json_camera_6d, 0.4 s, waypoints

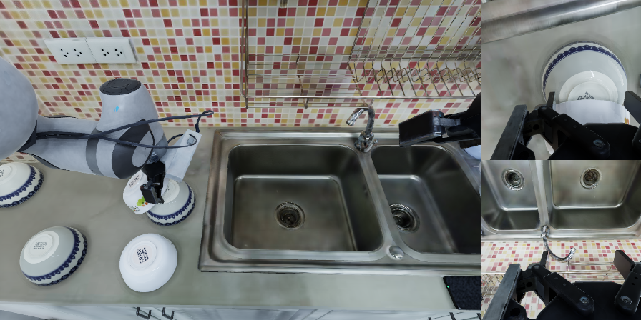R 297 -28 400, 4 15 99, -100 -1 4, 88. L -206 80 720, 2 61 79, -21 77 -60, 88. Camera 695, -2 -62 -79
{"right": {"position": [0.297, -0.028, 0.400], "rotation": [-0.020, 0.988, -0.151, -0.999, -0.014, 0.041], "gripper": 0.088}, "left": {"position": [-0.206, 0.080, 0.720], "rotation": [0.978, 0.155, -0.140, -0.208, 0.774, -0.598], "gripper": 0.088}}

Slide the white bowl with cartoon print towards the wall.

{"right": {"position": [0.297, -0.028, 0.400], "rotation": [-0.020, 0.988, -0.151, -0.999, -0.014, 0.041], "gripper": 0.088}, "left": {"position": [-0.221, 0.082, 0.727], "rotation": [0.979, 0.148, -0.141, -0.204, 0.774, -0.600], "gripper": 0.088}}
